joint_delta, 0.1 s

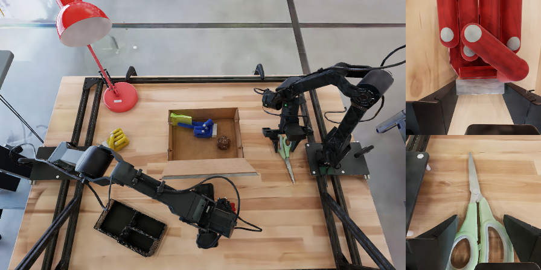R joints -48 103 42 -62 -26 -147, 43 -318 16, -67 -2 -75, -3 100 0, 57. L joints -24 140 115 -51 -7 -25, -191 -27 14, 2 -25 -97, -100 -4 -1, 49. Camera -253 8 834, 40 -2 -92, -2 -100 1

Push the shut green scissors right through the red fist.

R505504496513509506499 L500500500500500500457
